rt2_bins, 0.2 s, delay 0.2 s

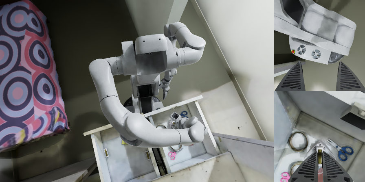R 83 167 89, 0 0 -100, -59 80 0, 13. L -214 184 -268, 37 -15 -92, -90 -31 -31, 119. Base. Camera 20 -102 1055, -23 3 -97, 14 99 0

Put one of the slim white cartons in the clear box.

0 128 127 123 127 128 128 255 128 128 128 128 128 128 3 128 128 128
